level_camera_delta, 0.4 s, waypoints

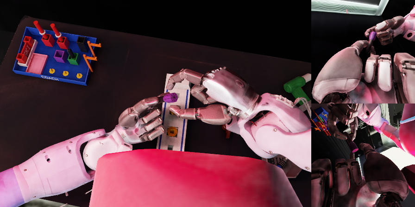R 37 506 196, -90 44 4, 13 34 -93, 32, tips -53 -68 200, -48 -108 199, -28 -75 101, -8 -76 93, 11 -84 84. L 11 547 208, 47 -87 12, 81 49 32, 12, tips -44 85 192, -43 105 191, -28 79 96, -7 80 91, 13 87 82. Camera 790, 0 94 34, 100 0 0

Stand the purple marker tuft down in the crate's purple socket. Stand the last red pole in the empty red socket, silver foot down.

R514473497500501500505t499501500i499499500 L500500500500500500488
